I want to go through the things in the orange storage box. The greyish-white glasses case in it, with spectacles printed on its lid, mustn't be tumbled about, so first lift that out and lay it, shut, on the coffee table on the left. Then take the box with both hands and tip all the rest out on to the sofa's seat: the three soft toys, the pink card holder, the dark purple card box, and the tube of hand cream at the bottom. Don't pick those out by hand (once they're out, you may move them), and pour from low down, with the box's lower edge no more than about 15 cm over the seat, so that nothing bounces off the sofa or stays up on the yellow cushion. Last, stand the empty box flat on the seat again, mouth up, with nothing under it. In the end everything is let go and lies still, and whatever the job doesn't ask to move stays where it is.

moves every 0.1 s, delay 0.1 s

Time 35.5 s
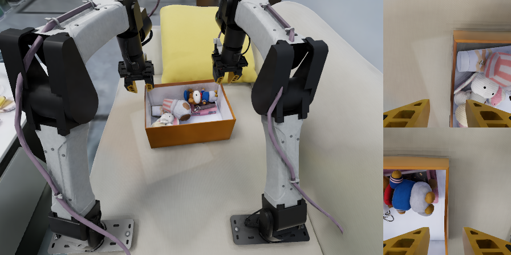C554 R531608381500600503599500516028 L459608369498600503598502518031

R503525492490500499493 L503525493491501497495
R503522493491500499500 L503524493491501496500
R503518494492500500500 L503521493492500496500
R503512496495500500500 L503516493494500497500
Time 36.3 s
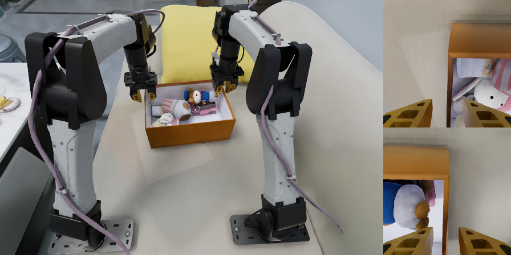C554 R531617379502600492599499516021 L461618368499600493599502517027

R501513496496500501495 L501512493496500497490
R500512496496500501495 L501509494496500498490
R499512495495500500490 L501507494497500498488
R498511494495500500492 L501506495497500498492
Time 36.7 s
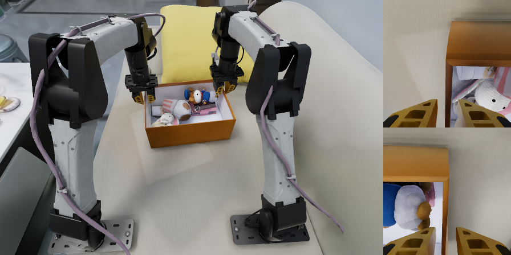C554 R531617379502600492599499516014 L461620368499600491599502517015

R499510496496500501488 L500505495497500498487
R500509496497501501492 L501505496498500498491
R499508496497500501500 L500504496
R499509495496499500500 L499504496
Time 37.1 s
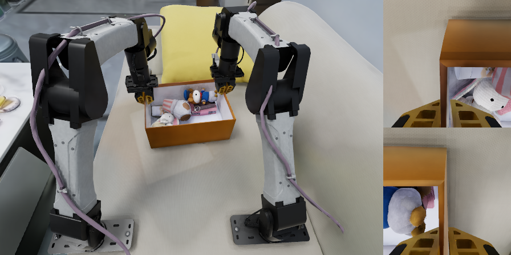C554 R532618379502600491599499515002 L461620367501600490599501517003

R499509495496499500500 L499504496
R499508496497499501498 L499504496
R499508496497499501498 L499504496
R499508496497499500498 L499504496
R499508495497499500498 L499504496
R499508496497499501498 L499504496
R499508495496499500498 L499504496
R499508495496499500498 L499504496
R499508496497499501498 L499504496
R499506491497500501498 L499502492
R499503486497500500498 L498499488498501500497
R499500470496501500498 L498496476498502500497
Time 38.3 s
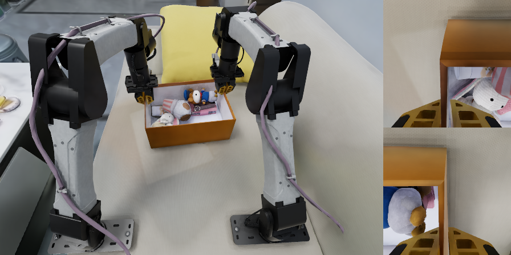C554 R532618379502600491599499515002 L461620367502600490599500517003

R499496457496502500498 L497493466498503501497
R499496459494502500498 L496492468496502501497
R500495457495503500498 L497491467497503501498
R500494455497503500498 L498490466499503501497
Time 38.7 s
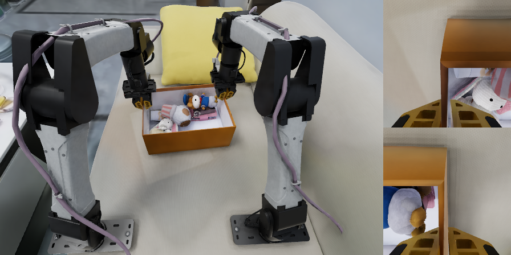C554 R531618372502600491599500513002 L461620361503599490599499515003

R500494456496503500498 L498490467499503501497
R500494456497503500498 L499490468500503501497
R501494455499503500498 L499490467502504501497
R501494458499503500498 L499490470502504501497
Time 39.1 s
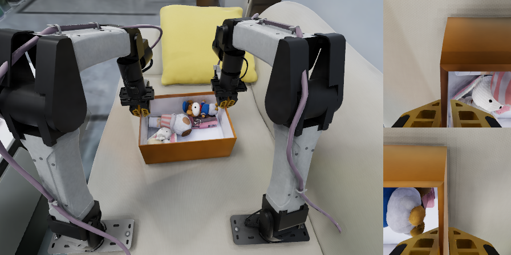C554 R531618362501599489599500511002 L461620353503599488599499513003

R500495458499503500498 L499491471501504501497
R500496462500503500498 L499492474503504501497
R501496461500503500498 L499492472502504501497
R500496471 L499492480502503501497
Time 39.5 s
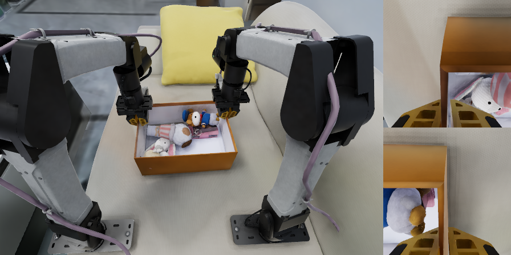C554 R531618349501599489600500508002 L460620342502599487600499510003

R501498475 L500494484502502501497
R501500478500502500498 L500496486503502501497
R501501476 L500497485502502501497
R501502477 L499498485
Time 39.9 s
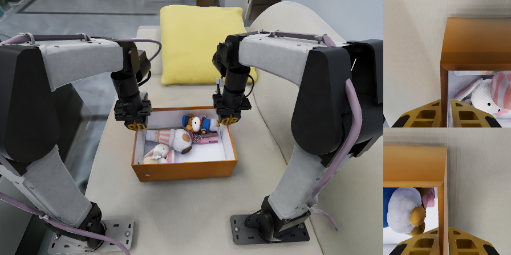C554 R531618344501599490600500506002 L460620338502599488600499508003

R501503478 L499499485
R500503478 L499499486
R500505478497501500498 L499501485499502501497
R501507478497501500498 L499503485
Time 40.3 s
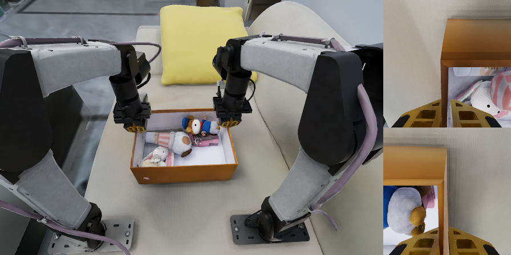C554 R531618341501600491600500505002 L460620336502600490600499507003

R501508478497501500498 L499504484
R501508479496501500498 L499504485498501501498
R501508479494501500498 L499504485497501502498
R501508480494501499498 L499504486496501502498
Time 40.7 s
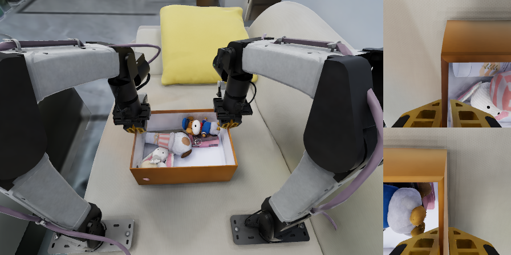C554 R531618341501600494600500505002 L460620336502600493600498507003

R501508480494501499498 L499504486496501502498
R501508480494501499498 L499504486496501502498
R501508480494501499498 L499504486496501502498
R501508480494501500498 L499504486496501502498
R501508480494501500498 L499504486496501502498
R501505486495500499516 L499503489496501502515
R501503490495500499516 L499502493497501502515
R500502495496500500511 L500501496498500502511
R499499502 L501498503
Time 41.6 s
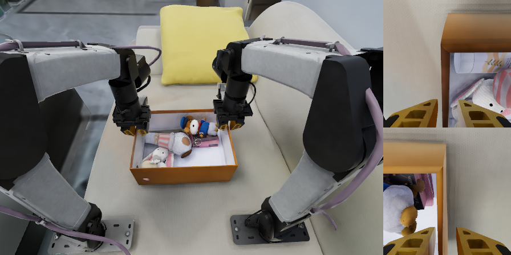C554 R531618339502600491600499505017 L460621334501599490600499506017

R499497503 L501497503
R499496502496500501500 L501496503496500500500
R500497500491500501500 L502495503492500500500
R500499499486500501500 L502495506488500499500
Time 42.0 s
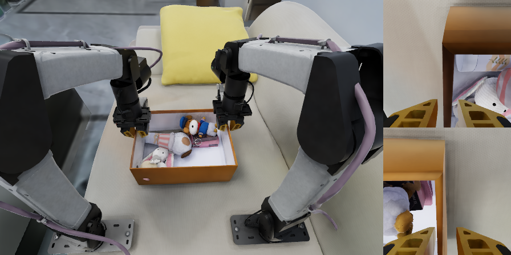C554 R531619339504599486600497505017 L460622333500599484600501506017

R500500499484500502500 L503494507487500498500
R500499500483500503500 L503495507486499497500
R500499501483500504500 L502495508485499496500
R499499501486500504500 L502495508488499496500
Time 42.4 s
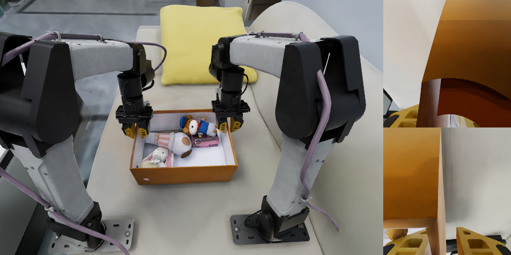C554 R532620338506594465600495505017 L460622332499593464600503505017

R499499501489500504500 L502496508492499496500
R498498501494500504500 L502495507497499497500
R498497501498500504500 L501495507
R498496500500501504494 L500494507502499498494
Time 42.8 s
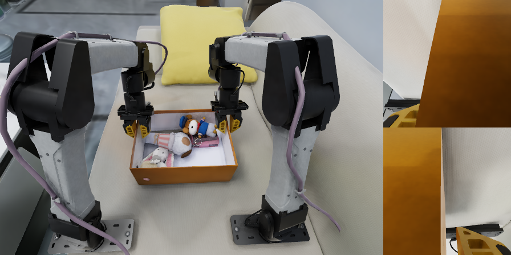C554 R531621338506589454600496506017 L461622332500588453600502505017

R497495500500501504494 L500494506501499498494
R498495500500501504486 L500494506501499499485
R498496500500500503488 L500495506502498499488
R498496500500500503500 L501496505
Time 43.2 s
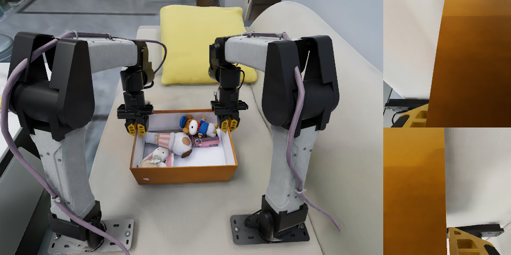C554 R531621338505589454600497505003 L460622333502588453600501505004

R499496500 L501496504
R499496500 L502496503
R499496500 L501496503
R499497499 L500497502
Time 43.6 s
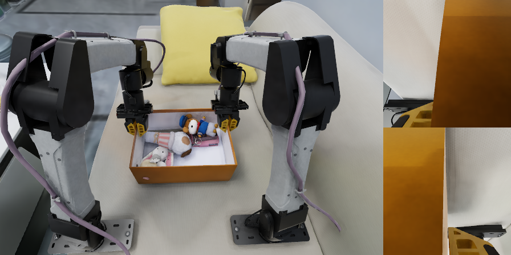C554 R531620338504589454600498504003 L460622333503588453600500506004

R500497499 L500497502
R500497498 L500498501
R500498498 L500498501
R500498498 L500498501
R500498498 L500498501
R500498498 L500498501
R500498498 L500498501
R500498498 L500498501
R500498498 L500498501
R500498498 L500498501
R500498498
R500498499
R500489497504500501498 L500490499505500500497
R501480496509500501498 L500481497509500501497
R501464499516500501498 L500465500517500501497
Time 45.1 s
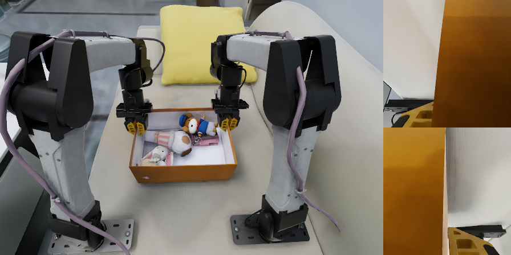C554 R531620338503589455600499504002 L460621334503589454600500506004

R500454502521500501498 L499455502521500502497
R499455507523500501498 L498457507523500502497
R498458513524500500498 L498462513523500502497
R498464520525500500498 L498468521524500502497
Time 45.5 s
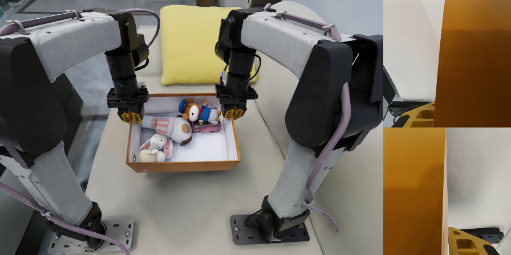C554 R531604339500597477600501505002 L460605335502597477600500506004

R498468526527501500498 L498471528526501502497
R497474534526501501498 L497477536525501502497
R496478540524501501498 L497480542523501502497
R497483538520501500498 L497486540519501502497
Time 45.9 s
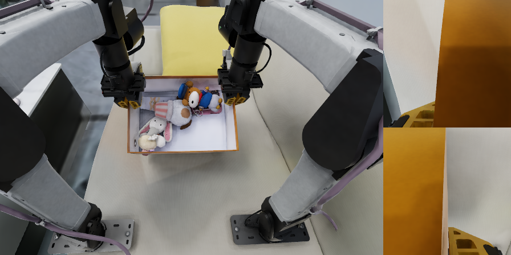C554 R531595347499600504600501505002 L460596343500600504600499506004

R497487540518501500498 L497489542517501502497
R497489544518501500498 L497491546516501501497
R497489549518500500498 L497491552518501502497
R498494538513500500498 L499497541512501501497
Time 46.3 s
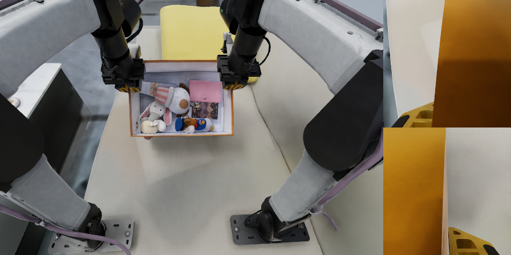C554 R530590358499597523600501504002 L459591354499597524600500506004

R498499538511500500498 L499501540511501501497
R496501543513500500498 L497502545512501502497
R495498552516500500498 L497500554515501502497
R496499539512500500498 L497501541511500502497
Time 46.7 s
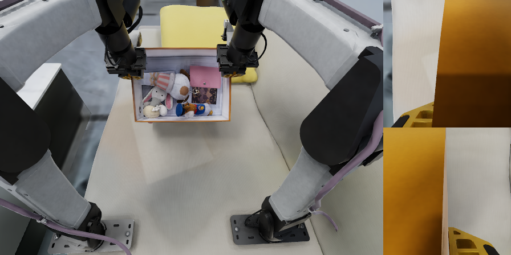C554 R530588368498594535600500504002 L459589364499593536600499505004

R496500539514499500498 L498502540514500501497
R496500544519499500498 L498502545518500502497
R496505535514499500498 L497506536513500502497
R498516521509500499498 L497518522509500502497
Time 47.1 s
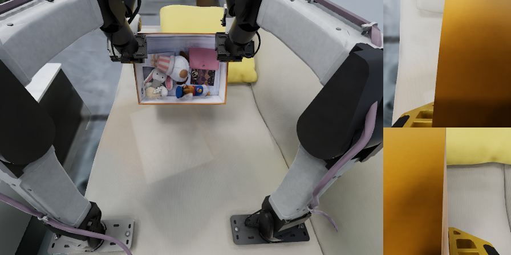C554 R529584383497583556600501504002 L458585380497583556600500505004

R498519521512500499498 L499523523511500501497
R499517518515500500498 L499520520514500501497
R499512509515500500498 L499514512515500501497
R500506500515500499498 L499509502514500501497
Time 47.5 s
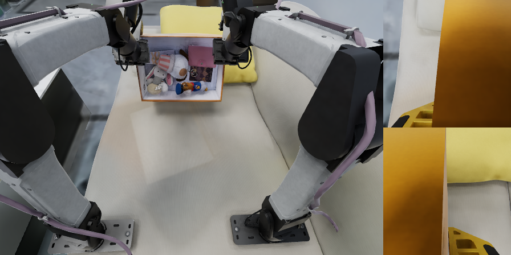C554 R529591390497575566600501503002 L457591388497574567600500504004

R499500496515499500498 L498502496515499501497
R498498493516499500498 L497499492515499502497
R497500493516498500498 L497500491515498502497
R498504491514499500498 L497504490514499502497
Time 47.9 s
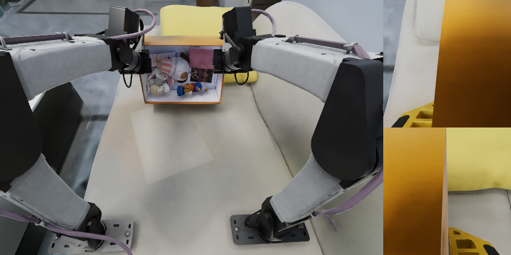C554 R529594390498566576600500503002 L458595388498565576600499504004

R498506490514499500498 L497507489513498502497
R497506490514499500498 L497507489513499502497
R498504490514499500498 L496504489514498502497
R497498490515498500498 L496499488514498502497
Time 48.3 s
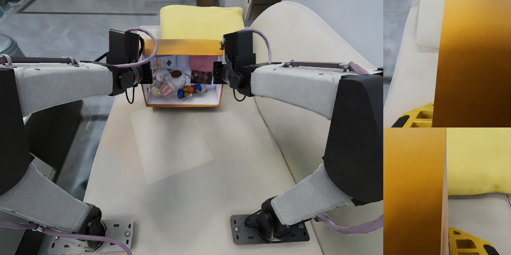C554 R529598386497553585600501503002 L458599385498552585600499503004

R498495489515499500498 L497494487514498502497
R498492489515499500498 L496492487514498503497
R497491488515499500498 L496492487514498502497
R498492488515499500498 L497493487514498502497
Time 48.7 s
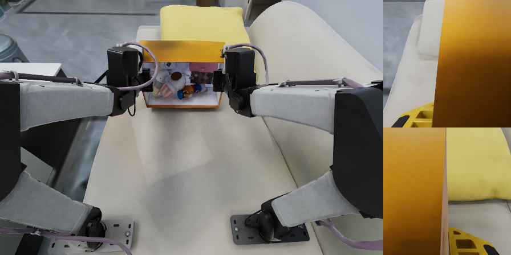C554 R529598383497540592600501503002 L458599382497540592600499503004

R498494488515499500498 L497494487514498502497
R498495489514499500498 L497495487514498502497
R497495490514499499498 L496495488514498502497
R498495491514499500498 L497495489513498502497
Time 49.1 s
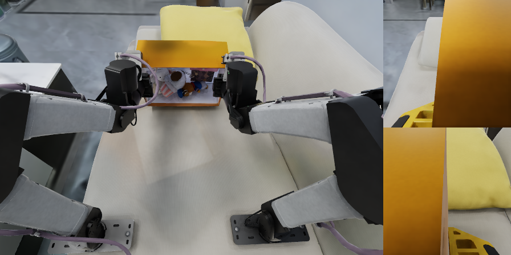C554 R530597380497526597600501503002 L459598379497525597600499503004

R499497492513499500498 L498497491513498503497
R499502494512499500498 L498502493511498503497
R498508495510499499498 L497508494510498502497
R497511497509499500498 L496510495509498503497
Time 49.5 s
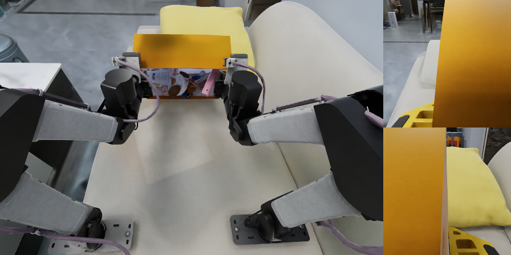C554 R530592378497509600600500503002 L459592377497509600600499503004

R498509497509499500498 L497510495509498502497
R498500500510499500498 L497499498510498503497
R497490503511499500498 L497490501510498503497
R497476506513499500498 L497475504512498503497
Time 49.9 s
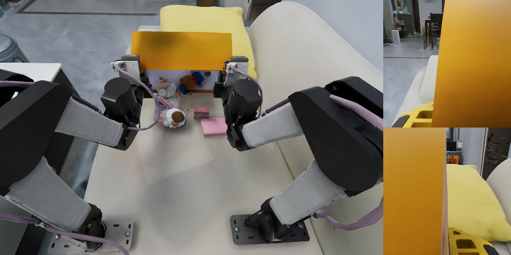C554 R530589378497492600600500503002 L459589377497492600600499503004

R497465509514499500498 L497465508514498503497
R497463511514499500498 L498463510513498503497
R498465510512499500498 L499465509511499503497
R499481506507499500498 L499480505507499503497
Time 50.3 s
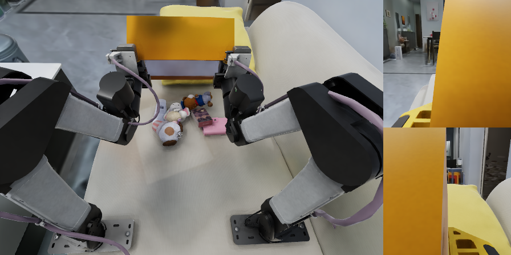C554 R529579380497479598600500503002 L458579379496479598600499504004

R498489503505499500498 L499489502504499503497
R499494502503499500498 L499493501503499503497
R499494502503499500498 L499493500503499503497
R499494502503499500498 L499493500503499503497
R499494502503499500498 L499494500503498502497
R499495501503499500498 L500495500502499502497
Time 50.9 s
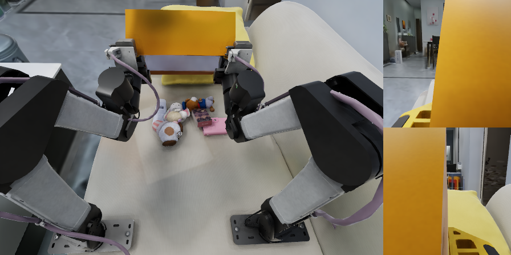C554 R529577381497477597600500503002 L458576380496477597600498504004

R499498501 L499497501501499502497
R499502501
R499502501
R499502501 L500502500
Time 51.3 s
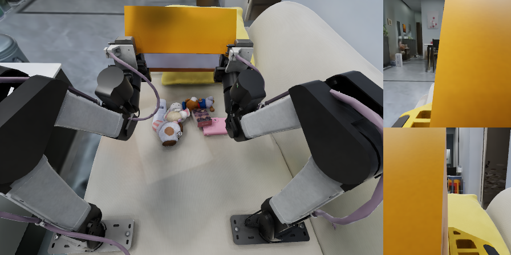C554 R529575381497474597600501503002 L458574380496474596600499504004

R498501501 L500503500
R499501501 L500503500
R499501500 L500503500
L500503500
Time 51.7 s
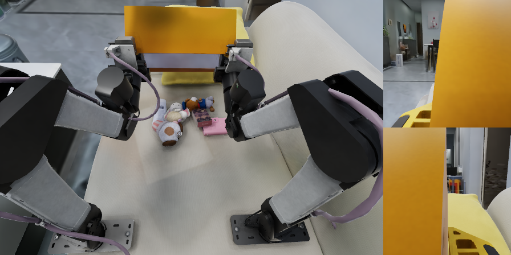C554 R529575381497474597600501504002 L458574380496474596600499504004

L500502500
R499499500499500499498 L500501500498500501497
R499498500497500499498 L501499500497500501497
R499494500494500499498 L500495500494500501497
R500484497494500499498 L500487499493500500497
R501473494495500499498 L500475496495500500497
R501468492496501499498 L500471495495500500497
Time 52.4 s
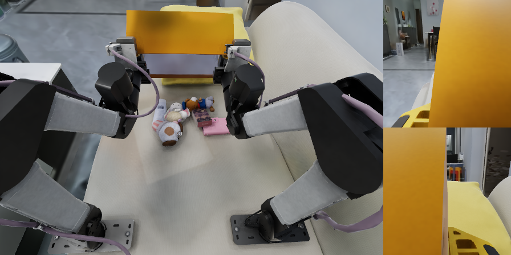C554 R529578383496486599600501505002 L458577381495486599600500505004

R501472491495501499498 L501474493494500499497
R501475490494501499498 L501478493493500499497
R501478488493501498498 L501481491492499499497
R502478486493501498498 L501482489492499498497
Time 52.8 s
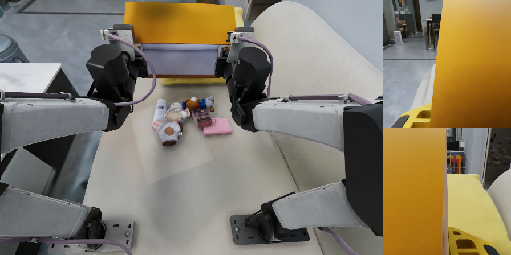C554 R529574382495499600600501505002 L458573379496498600600501504004

R501478483493501498498 L501483486492499498497
R501479481493501498498 L501483484492499498497
R501480478492501498498 L501484481492499498497
R502481476492501498498 L501485480492499499497
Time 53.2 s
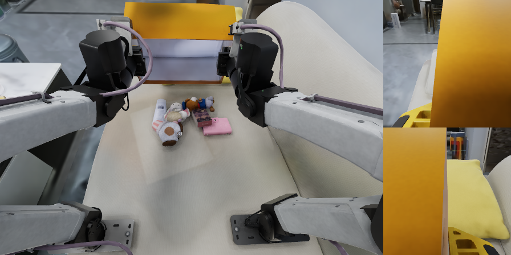C554 R529572377495514599600501505002 L458571375496513599600501504004

R502482474492502498498 L501486478492499499497
R502484474492502499498 L501486477491499499497
R502486474491501499498 L501488476491499499497
R502487474491502499498 L502489477490499499497
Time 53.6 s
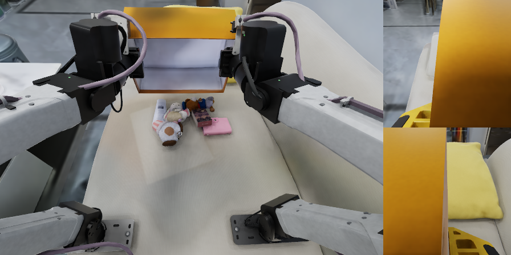C554 R529571370495530595600501505002 L458571367496529596600501504004

R503488472491502498498 L502492476490499499497
R503489471490502498498 L502493475489499499497
R503488471490501498498 L503492474489499498497
R503486472490501498498 L503490475489499499497
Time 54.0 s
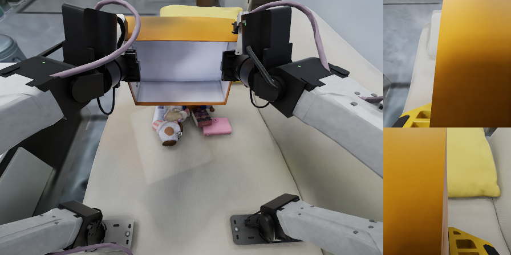C554 R529571361495546589600501505002 L458571359496545589600501504004

R503483472491501498498 L503487476490499499497
R503482472491501498498 L503486476490499499497
R503484472489501498498 L503488475489499499497
R503487472488501498498 L503491475487499499497
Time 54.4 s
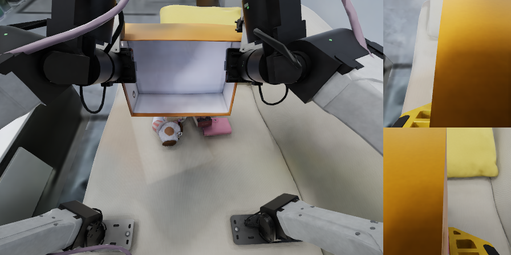C554 R530569353495558581600501505002 L459569351496558582600501504004

R502496470485501498498 L503500473484499499497
R503505468482502498498 L503509471481499499497
R504511464481502498498 L505517467479499498497
R504514462481502498498 L505519465479499499497
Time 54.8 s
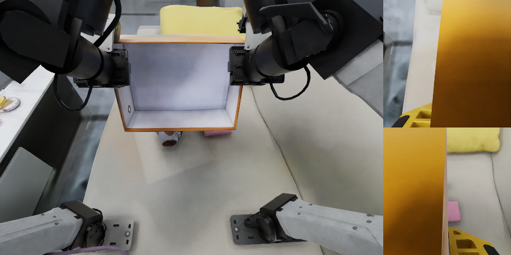C554 R530567343495573568600501505002 L459567339497572569600500505004

R503509473487502498498 L505514476485499499497
R503510474488502498498 L504515476486499499497
R503513469486501497498 L503518471484499499497
R502514469486501498498 L503519471484499499497
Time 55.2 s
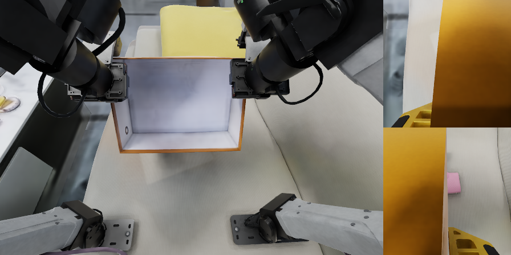C554 R530572331496587550600501505002 L459572327498586551600500504004

R502515469487501498498 L503520471485499499497
R502517466487501498498 L503522468485499499497
R503521461486501497498 L503527462484499499497
R504527459485501497498 L504533459482498499497
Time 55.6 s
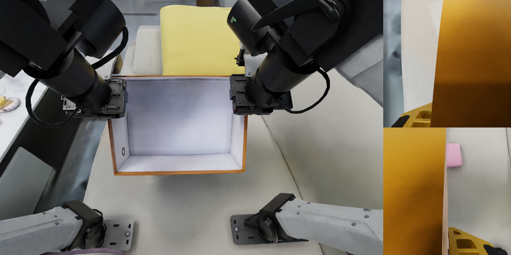C554 R530576323497593538600501504002 L459576319498592539600500504004

R504532458483501497498 L504537458480498500497
R503533459482501497498 L503538459480499500497
R503538467479501497498 L503542466477498499497
R503543473476501497498 L503547472474499499497
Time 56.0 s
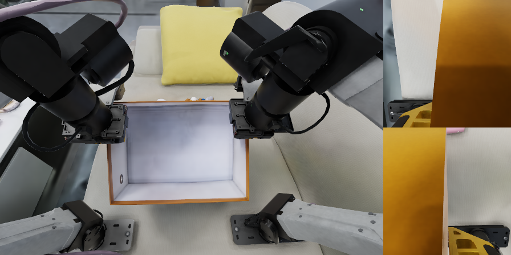C554 R530584310498598520600501504002 L460585306499598522600500504004

R503544481473500497498 L503548481471499499497
R502543488472500498498 L502548487469499499497
R502541501472500498498 L502546499469499499497
R501540509473499498498 L501544507469499499497
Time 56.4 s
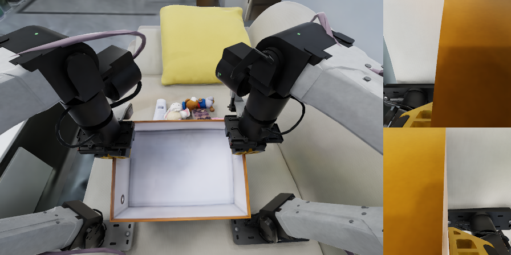C554 R531596306500600494600500503002 L460597303500600496600500505004

R501539511475499498498 L501543509471500499497
R501536508478499498498 L501538506475500499497
R502527504483500498498 L502530503480500498497
R502522502488500498498 L501524501485500499497
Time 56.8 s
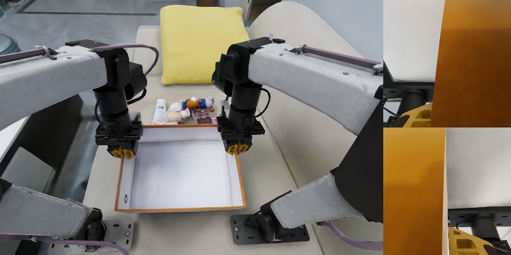C554 R530608312501595469600500504002 L460609308501596471600501505004

R502517502491500498498 L501519501489500499497
R502513501494500499498 L502516501491499499497
R503510500495500498498 L502513499492499499497
R503508499496500498498 L502511499493499499497
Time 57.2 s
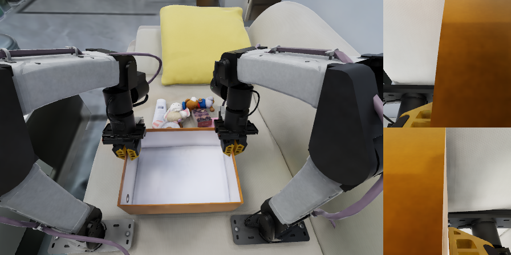C554 R530616315501591459600500504002 L460616310501592460600501505004

R502507498496499498498 L502509497493499499497
R502507499497499498498 L502510497494499499497
R503507499497499498498 L502510497494499499497
R503507499497499498498 L502511498494499499497
